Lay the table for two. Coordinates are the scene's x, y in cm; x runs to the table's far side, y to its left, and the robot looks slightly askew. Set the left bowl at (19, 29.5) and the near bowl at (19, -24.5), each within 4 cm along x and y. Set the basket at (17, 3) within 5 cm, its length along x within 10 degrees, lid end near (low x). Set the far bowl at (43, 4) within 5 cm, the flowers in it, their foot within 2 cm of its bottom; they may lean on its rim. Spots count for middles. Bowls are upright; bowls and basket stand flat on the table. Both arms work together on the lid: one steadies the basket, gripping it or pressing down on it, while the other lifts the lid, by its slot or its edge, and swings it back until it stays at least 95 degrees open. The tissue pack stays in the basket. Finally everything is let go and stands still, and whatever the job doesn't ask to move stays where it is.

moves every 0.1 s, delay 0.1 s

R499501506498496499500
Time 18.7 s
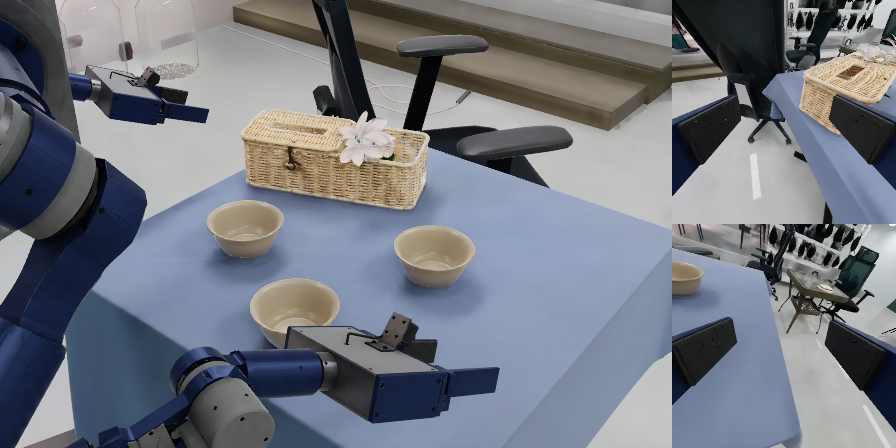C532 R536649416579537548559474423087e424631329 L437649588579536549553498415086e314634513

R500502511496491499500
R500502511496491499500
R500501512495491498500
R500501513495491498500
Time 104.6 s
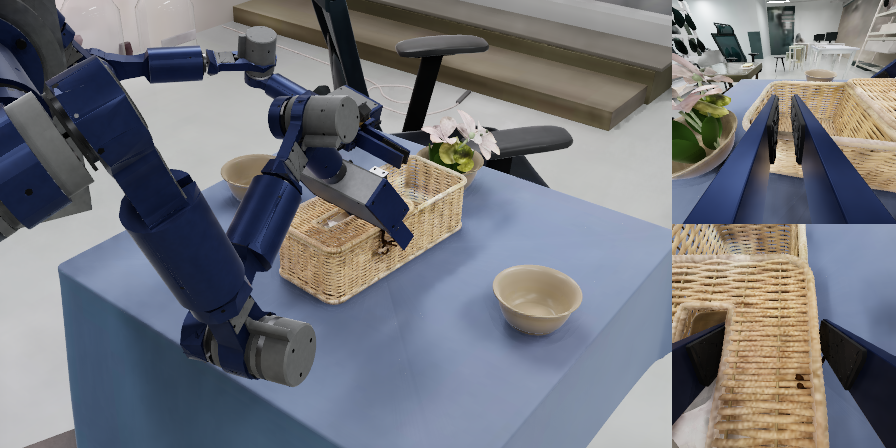C532 R519663505542579545572501430071e474632406 L528653543580522444442501419010e401623561

L499502500
L499502500
R503493502496500497500 L499503500
R506485504493500493500 L499502500
R503480504492500491500 L499502500
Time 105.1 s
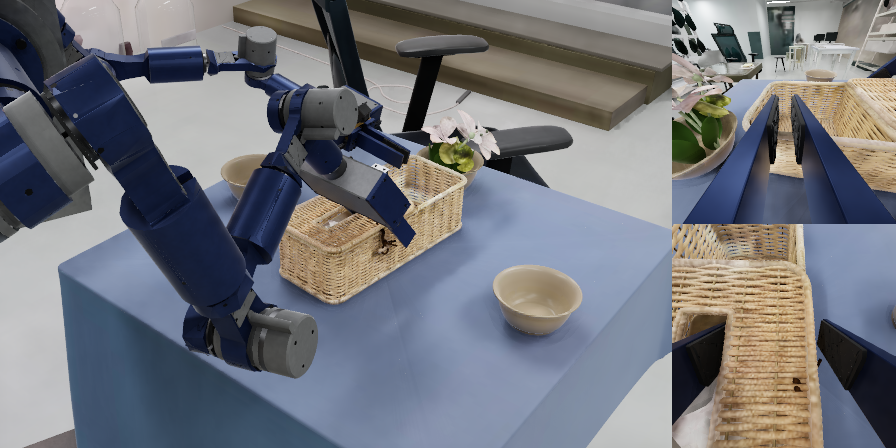C532 R521662505545579542572496430071e475630409 L528653543580522444442501418010e401623561

R499481502491500491500 L499502499
R497481504493500492492 L500502500
R495483506495500494492 L500503500
R495486506497500497495 L499502500
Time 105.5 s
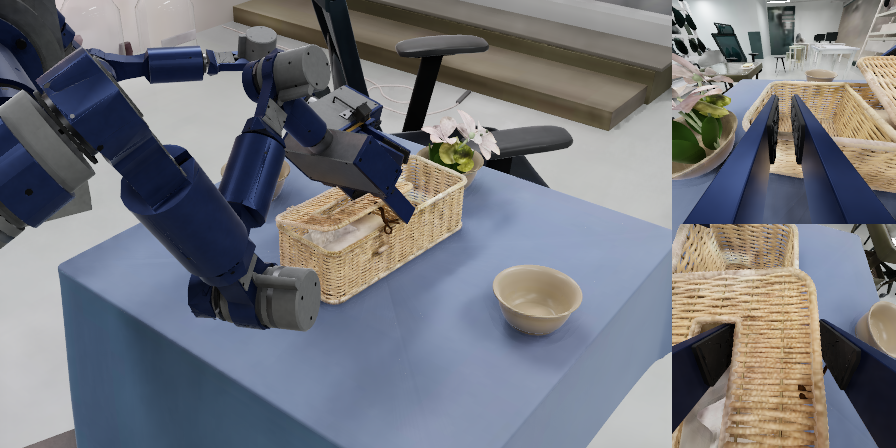C532 R520654506555577533570479432065e475625417 L528653543580522444442501418010e401623561

R494489506 L499502500
R483480505502500501500 L499503500
R473471504503500503500 L499502500
R471468507505500505493 L499502500
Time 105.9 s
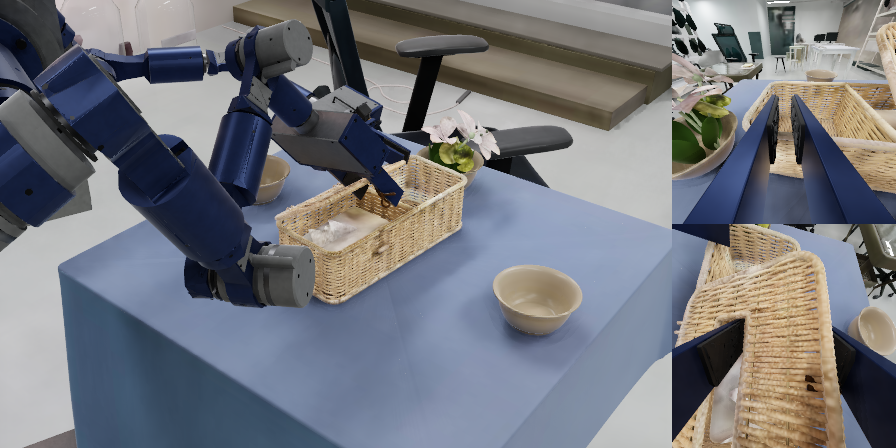C532 R513646508554577532570479432062e472621422 L528653543580522444442501418010e401623561

R473470510507500506493 L500502500
R473473516508500507492 L500502500
R472474523508500508494 L499502500
R479483519506500506490 L499502500
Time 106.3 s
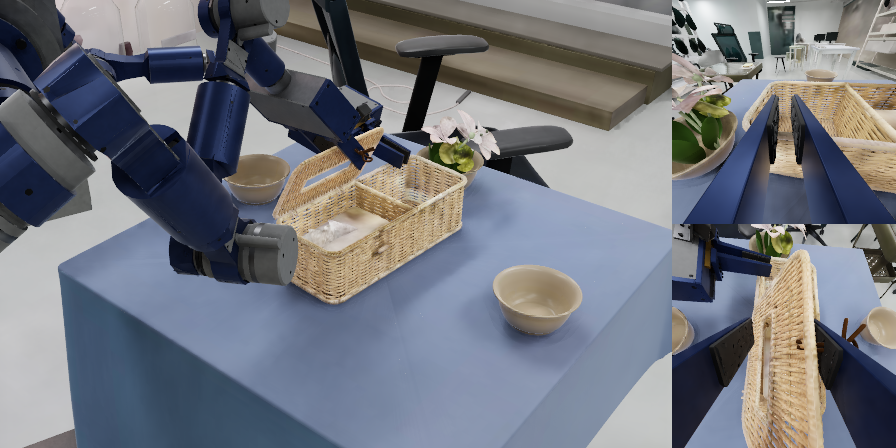C532 R502633515547578541572494431049e468618427 L528653543580522444442501418010e401623561

R487492511504500504492 L499503500
R490495509503500503500 L499503500
R491496509503500503500 L500502501
R491496508503500503500 L500502500
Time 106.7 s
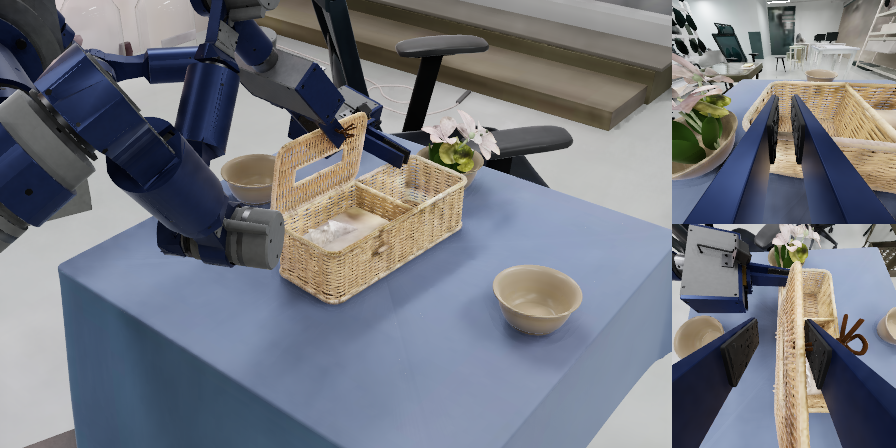C532 R497630519543578545572501430042e464615431 L528653543580522444442501418010e401623561

R492497507502500502500 L499502500
R493499507502500502500 L499503500
R493500506502500503500 L499502500
R494500506502500502500
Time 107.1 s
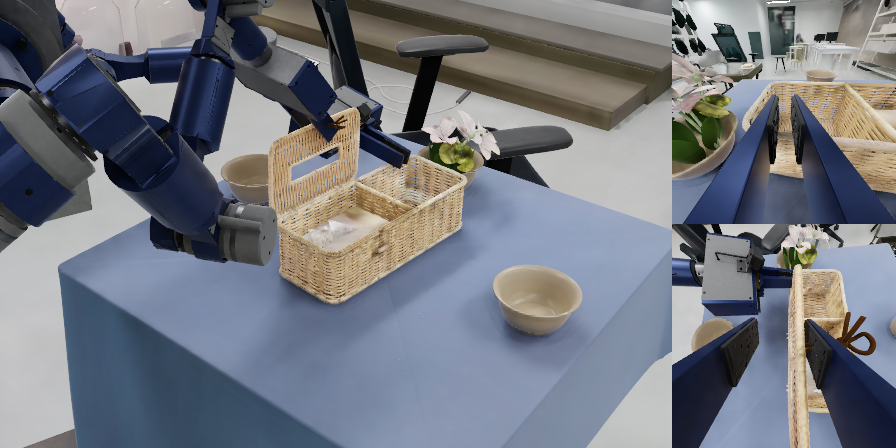C532 R494629522540578548572506431042e463615432 L529653543580522444442501418010e401623561

R495500505502500502500 L499503500
R495501504502500502500 L499503500
R495501504 L500502500
R496500504502500501500
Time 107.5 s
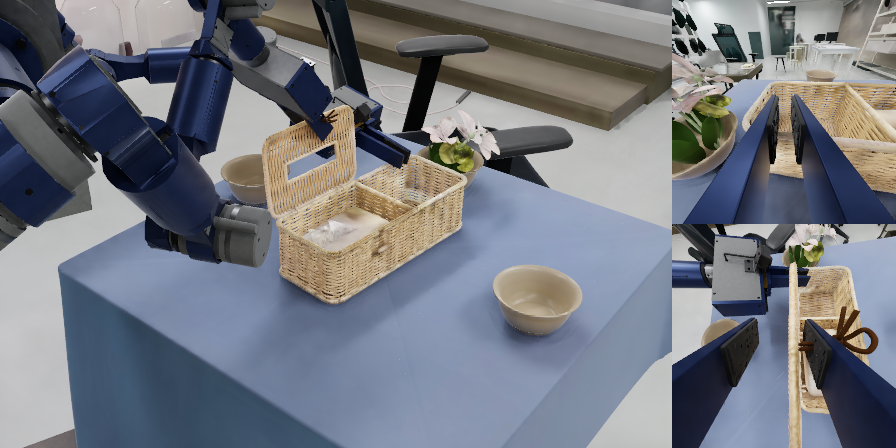C532 R492629524538578549572509431042e461615432 L529653543580522444442501418010e401623561

R497500503 L499502500
R498501502 L499502500
R497502503 L499502500
R497502503500500501500 L499502500
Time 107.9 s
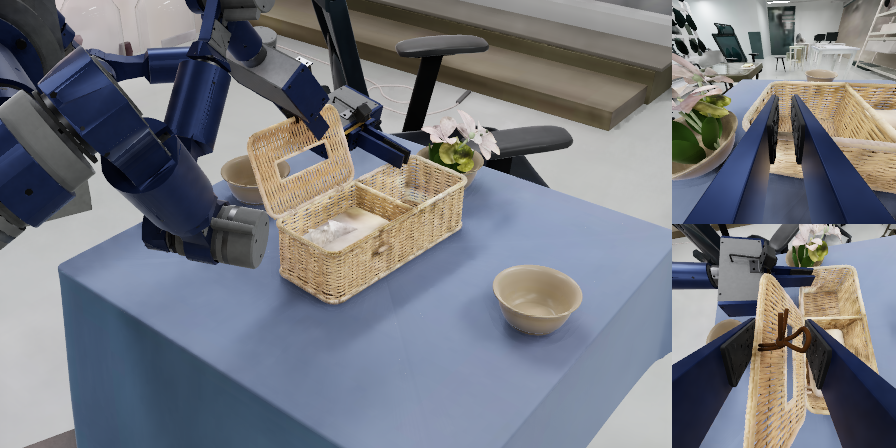C532 R490630526537578551572511431042e460615432 L529653543580522444442501418010e401623561

R497502503 L499502500
R497502503 L499502500
R497502503501500501500 L500503500
R497502503 L500502500
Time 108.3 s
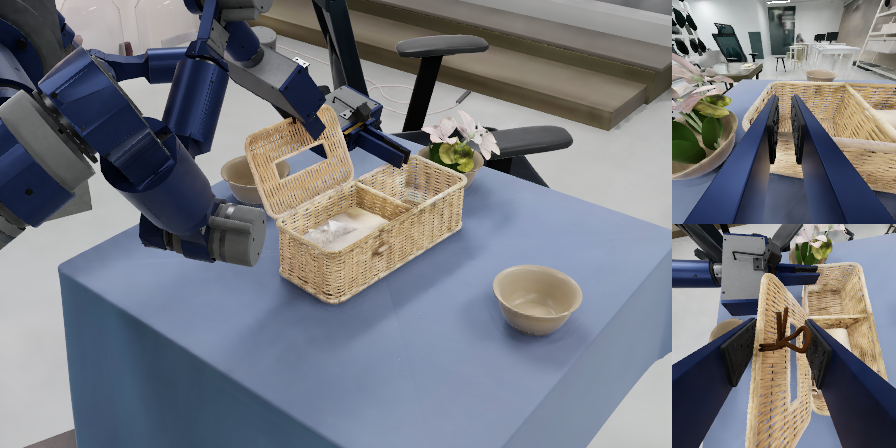C532 R489631527536578551572512431042e460615432 L529653543580522444442501418010e401623560

R497502503 L499502501
R497502503 L499503500
R497501502 L499502500
L499502500
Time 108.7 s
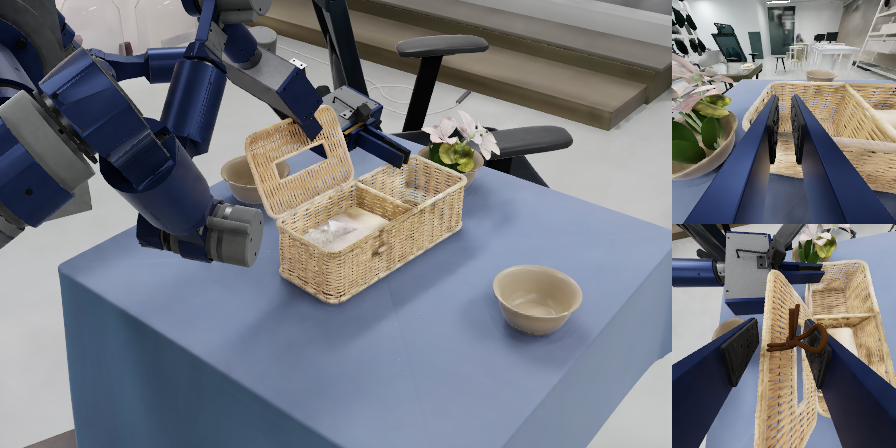C532 R488631528536578552572513431042e459615432 L529653543580522444442501418010e401623561

L500502500
L500502500
L499502500
L499502500
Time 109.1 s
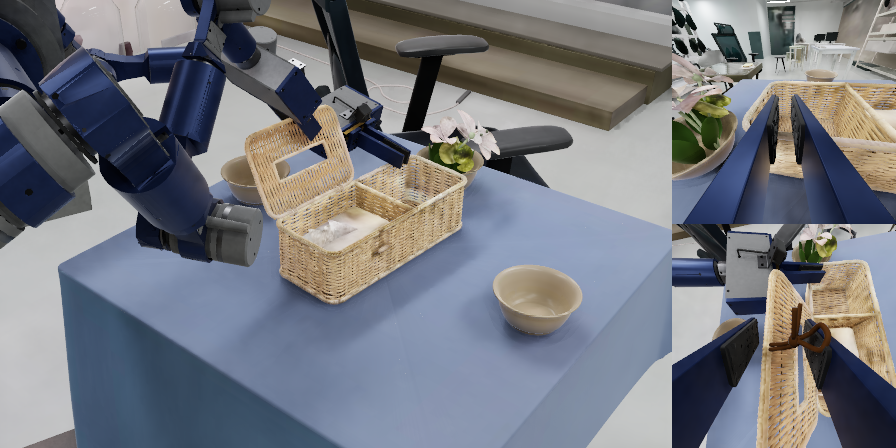C532 R488631528536578552572513431042e459615433 L529653543580522444442501418010e401623561

L499503500
L499502500
L499502500
R496478493500500500508 L494488504500501501519
R491456487500500500508 L488473508500501501519
R489450486501500500518 L487470510500500500522
R489458485501500500516 L488474508500500500516
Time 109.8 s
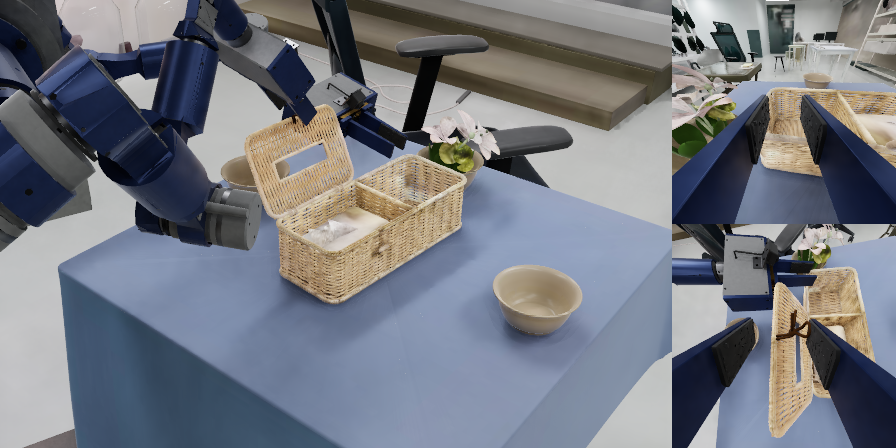C532 R485621524535578551571513431055e458611435 L525646546579523443442500419035e398625563

R492471489500500500511 L492481506501500500510
R495482494500500500506 L496489504501500500506
R498492497 L498496501
R499498499
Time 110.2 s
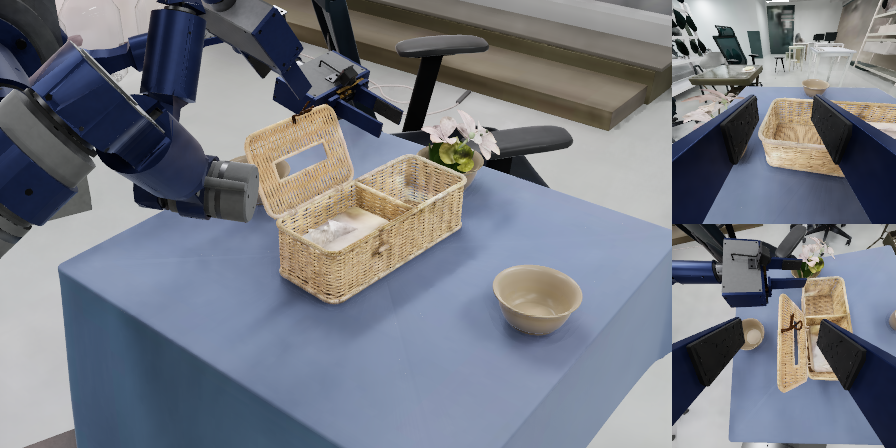C532 R482609520535578551571513431071e458606439 L522638548579523443442501419050e394625566

hold
hold
hold
hold
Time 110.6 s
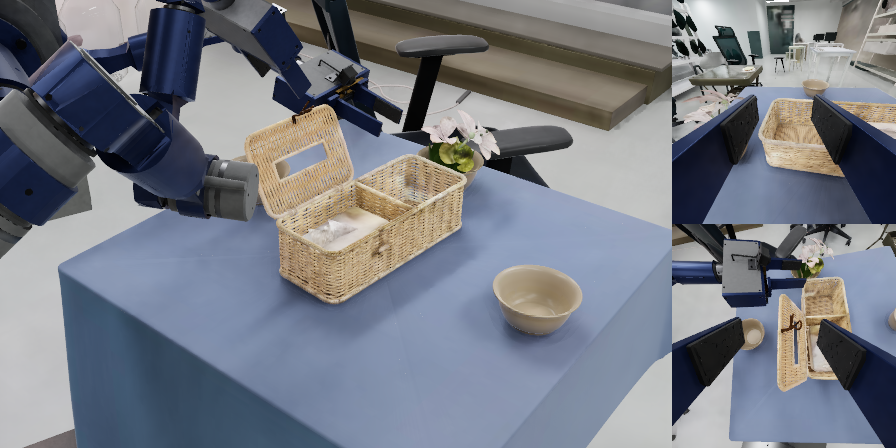C532 R482609520535578551571513431071e458606439 L522639548579523443442501419050e394625566

hold
hold
hold
hold
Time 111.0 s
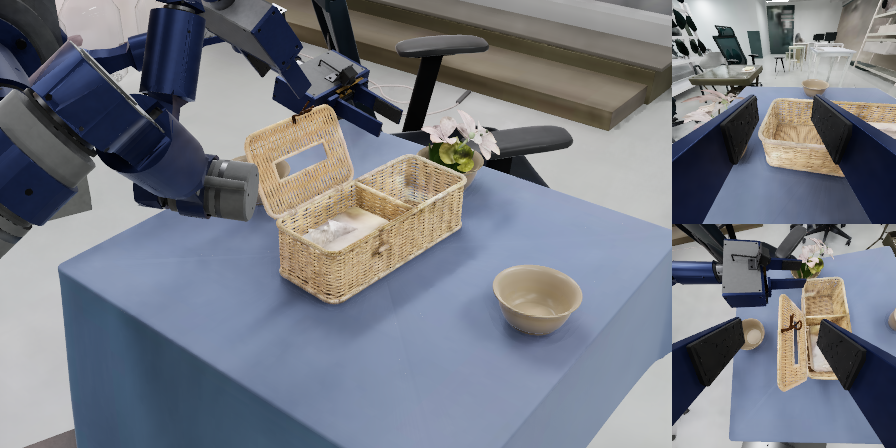C532 R482609520535578551571513431071e458606439 L522639548579523443442501419050e394625566

hold
hold
hold
hold
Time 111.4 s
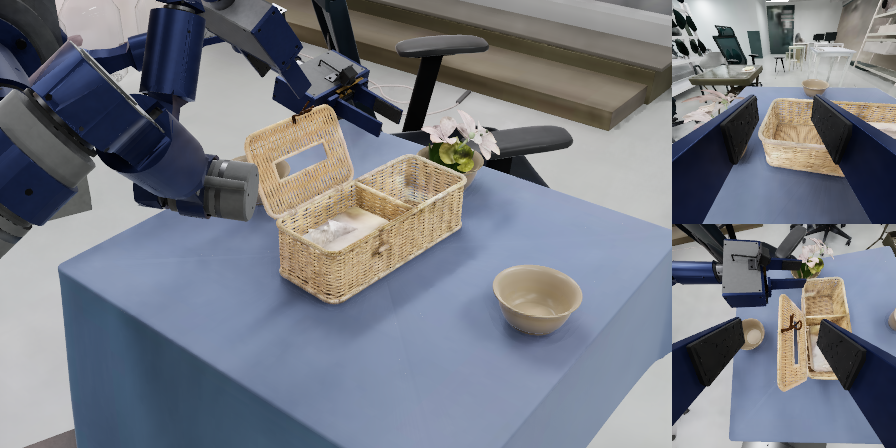C532 R482609520535578551571513431071e458606439 L522639548579523443442501419050e394625566

done
